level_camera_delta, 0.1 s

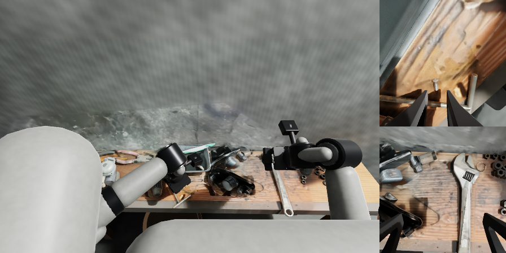R 283 516 353, -2 85 53, 100 1 3, 89. L -45 643 325, 11 99 7, 61 -1 -79, 21. Base. Camera 671, -1 71 70, 100 1 0

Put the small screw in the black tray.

R500500500 L500498502501500500501 B500500500
